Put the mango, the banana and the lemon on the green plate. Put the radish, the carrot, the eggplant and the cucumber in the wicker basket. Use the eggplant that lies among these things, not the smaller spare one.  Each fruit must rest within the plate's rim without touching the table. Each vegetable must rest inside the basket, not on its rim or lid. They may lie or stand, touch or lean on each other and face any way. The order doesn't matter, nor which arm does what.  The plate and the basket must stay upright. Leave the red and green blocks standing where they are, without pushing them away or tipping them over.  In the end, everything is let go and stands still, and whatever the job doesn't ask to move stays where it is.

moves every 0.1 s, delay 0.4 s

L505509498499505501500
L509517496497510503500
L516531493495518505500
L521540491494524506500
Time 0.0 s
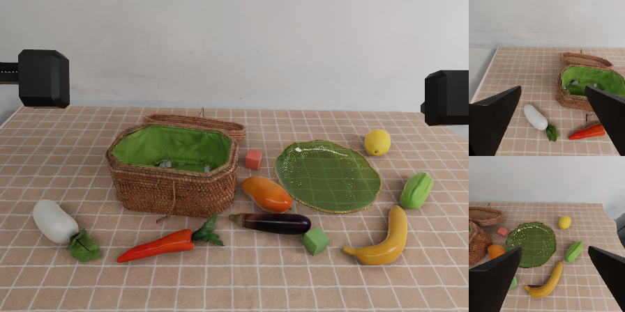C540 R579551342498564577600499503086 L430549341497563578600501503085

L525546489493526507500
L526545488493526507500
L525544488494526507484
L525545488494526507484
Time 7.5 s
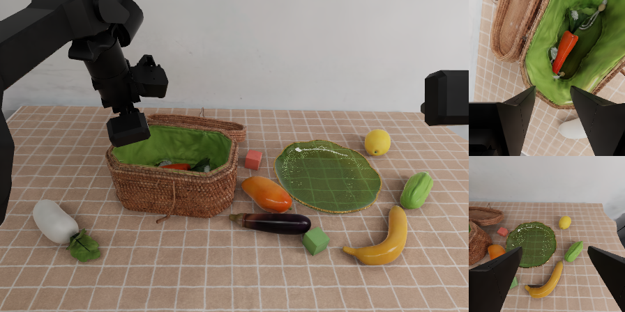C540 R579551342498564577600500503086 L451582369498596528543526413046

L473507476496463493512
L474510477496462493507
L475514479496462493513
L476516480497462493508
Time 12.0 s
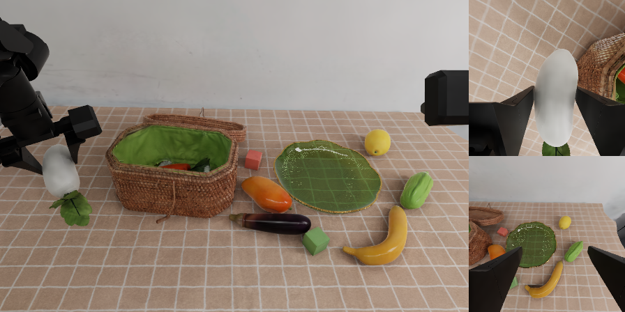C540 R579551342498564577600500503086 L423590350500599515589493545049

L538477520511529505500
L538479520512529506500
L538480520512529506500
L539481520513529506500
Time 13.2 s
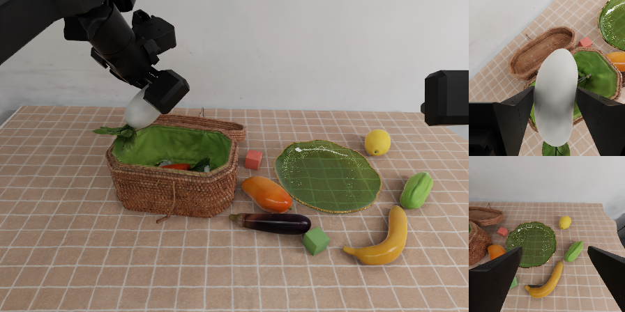C540 R579551342498564577600500503086 L469568374522585548571520432049

L500548498492516503500
L492545496491510502500
L491537495492505501500
L494532496494503501500
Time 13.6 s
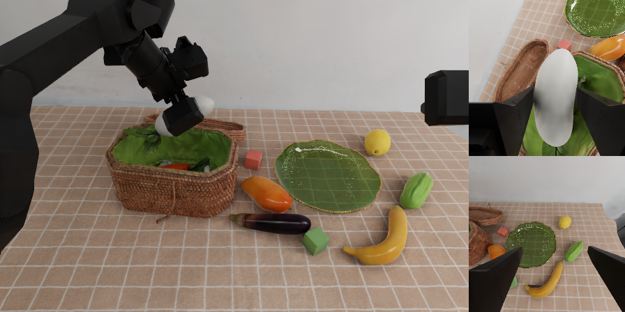C540 R579551342498564577600500503086 L481581377536586537537524410049

L498522499497502501500
L499518500
L500510500499500500514
L500505500499500500513
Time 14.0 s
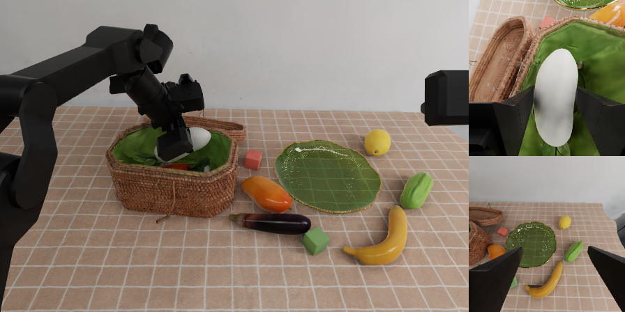C540 R579551342498564577600500503086 L478597375538590523525514404049

L500501500500500500509
hold
hold
hold
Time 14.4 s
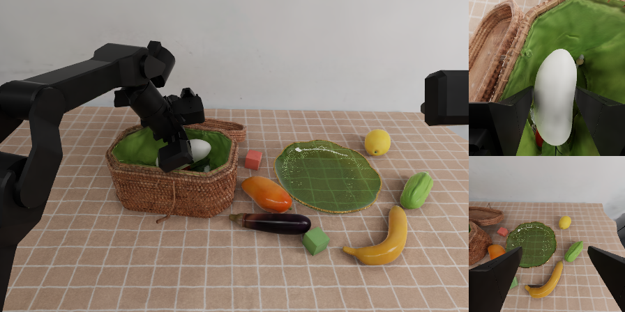C540 R579551342498564577600500503086 L478603375538590520524511404058

hold
L500489497
L500477493
L508462485502501501500
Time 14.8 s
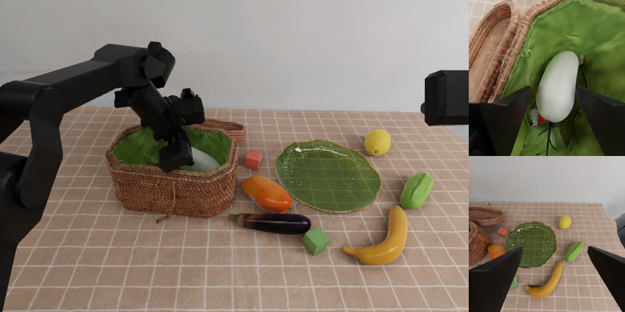C540 R579551342498564577600500503086 L478604375538590520524511404061

L517454480503502501500
L533458474504504503500
L542466470505506505500
L551485467505507507500
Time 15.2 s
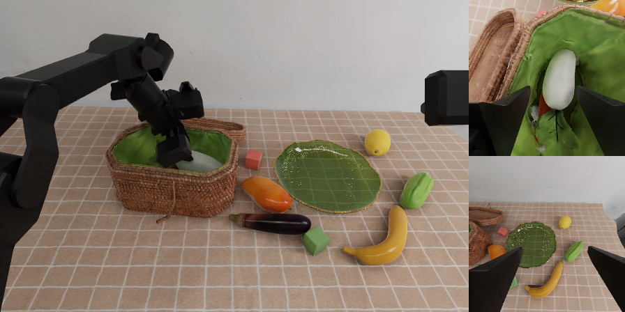C540 R579551342498564577600500503086 L479598373538590520524512404061

L553498466504508508500
L552515468502508509500
L552524469502509509500
L548534472501508509496
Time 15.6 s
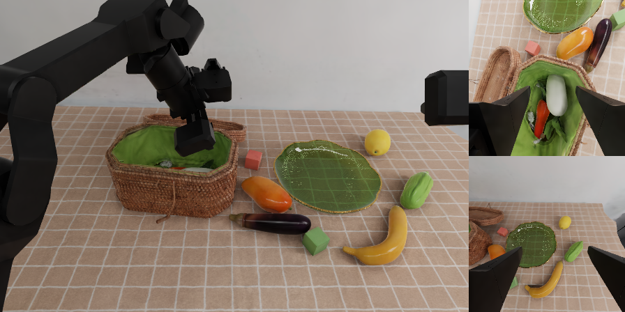C540 R579551342498564577600500503086 L493583363534591523516519403061

L546539474501507509500
L541541476501507508500
L537541478501507508500
L526531485500505506500
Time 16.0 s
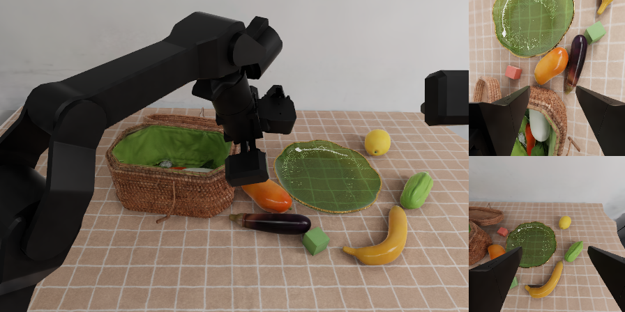C540 R579551342498564577600500503086 L514588350526594523501523403060

L518521490500503504500
L508509496
L503503499
hold
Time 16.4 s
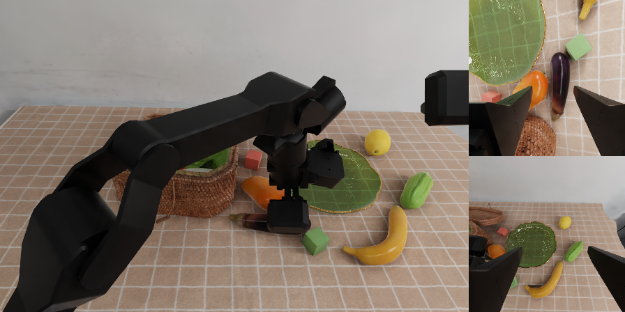C540 R579551342498564577600500503086 L530604340518596521489523403055

hold
hold
hold
L501510501
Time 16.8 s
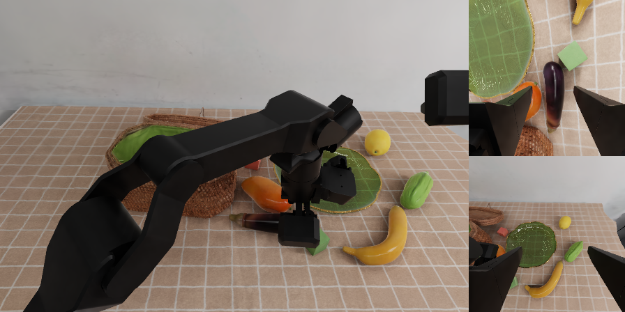C540 R579551342498564577600500503086 L534608338516596521487523404055

L503521503501500501500
L503529504
L504529505
L503523504
L502517503
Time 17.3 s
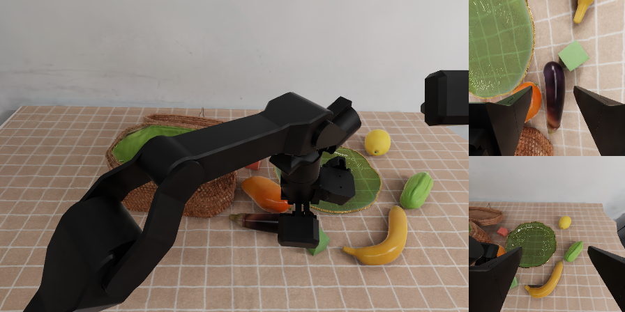C540 R579551342498564577600500503086 L534610339516596521487523404055

L501508502500500500477
L501503501500500500477
L500500500500500500488
L500500500500500500495
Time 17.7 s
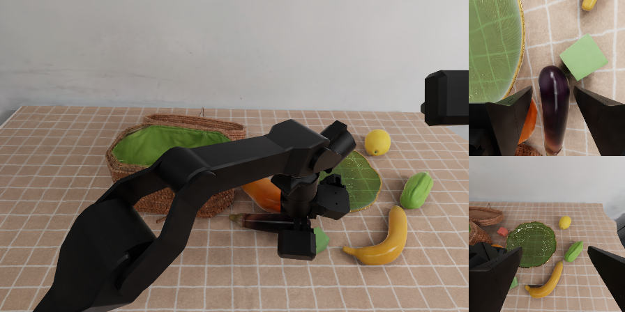C540 R579551342498564577600500503086 L535621340515596522487524404055

L500500500500500500495
L500500500500501500495
L500500500500500500505
hold
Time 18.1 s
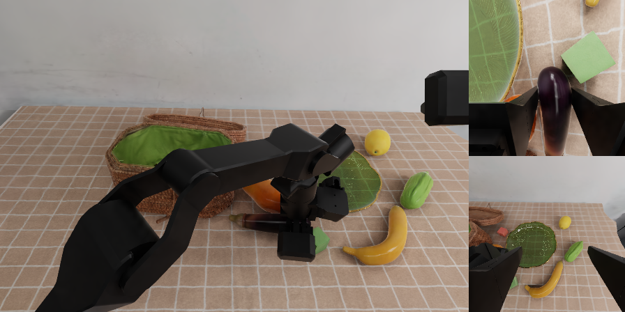C540 R579551342498564577600500503086 L535622341515596522487524404037

hold
hold
L497491499
L494482498500499500500
L492472496500495500500
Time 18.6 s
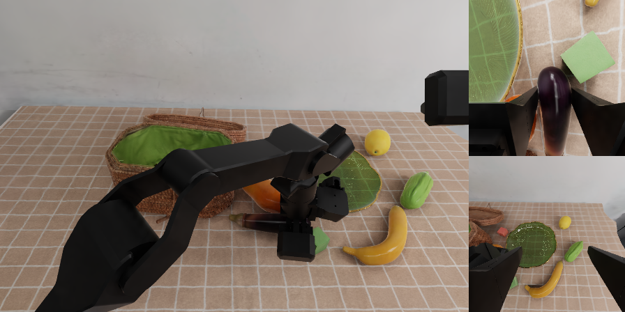C540 R579551342498564577600500503086 L535622341515596522486524404037

L491468494500491501500
L486456490502487501500
L481447487504484500500
L473444494504486498500
L467445503504488497500
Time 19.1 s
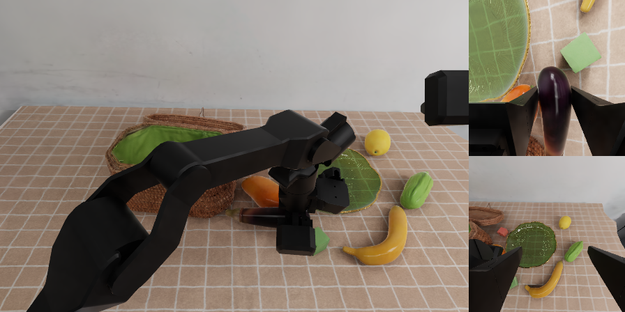C540 R579551342498564577600500503086 L533614340514597522490524403037

L460453519503494496500
L457459530503498495500
L455472540501502492500
L455480543500504491500
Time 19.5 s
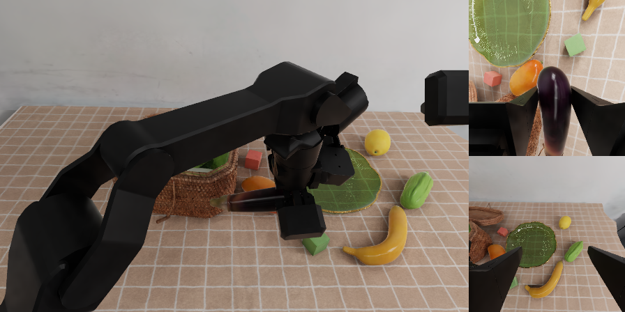C540 R579551342498564577600500503086 L525594337509595529509528404037

L457495546499505489500
L458505547499505487500
L458521542495502487500
L458529536492499487500
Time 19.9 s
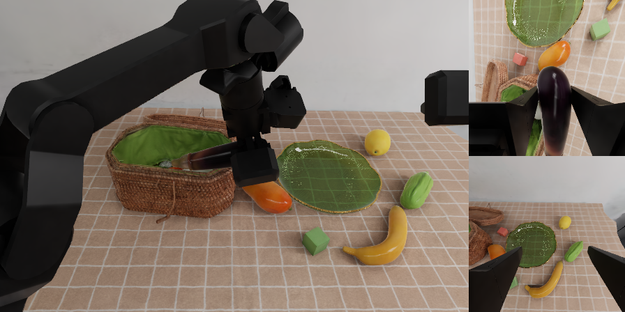C540 R579551342498564577600500503086 L507579350517593532514530406037

L464537524489497489500
L470541516488496491500
L481538508490497495500
L490532505493497497500
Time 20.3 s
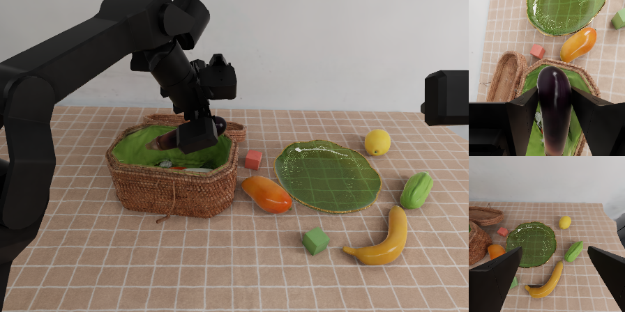C540 R579551342498564577600500503086 L489583367535590527516523404037

L497524503497499498500
L500519502
L501511501500500500514
L501505500500499500514
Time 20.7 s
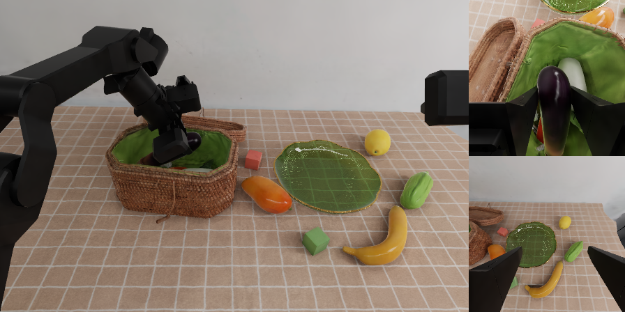C540 R579551342498564577600500503086 L478598373543589516523507403037

L500500500500499500510
hold
hold
hold
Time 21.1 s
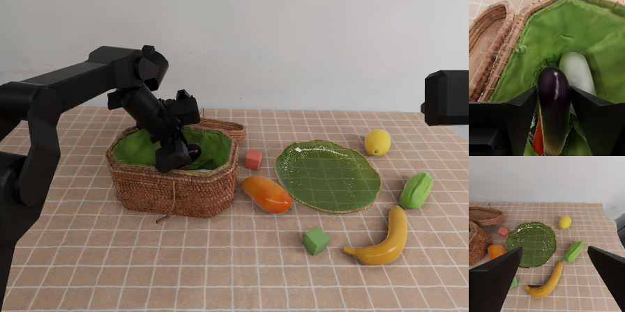C540 R579551342498564577600500503086 L478604373545588515523505403047

hold
hold
hold
L496488499
